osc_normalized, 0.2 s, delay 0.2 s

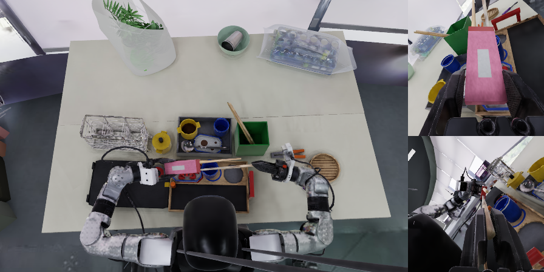R 246 -153 161, 24 97 6, 62 -10 -77, 6. L 252 108 136, 23 -93 -28, -88 -8 -47, 40. Camera -26 20 1103, 37 -1 -93, -3 -100 0

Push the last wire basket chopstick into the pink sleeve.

[0.004, 0.029, -0.015, 0.016, 0.004, 0.014, 1.00, 0.002, 0.001, 0.002, -0.002, -0.004, 0.002, 1.00]
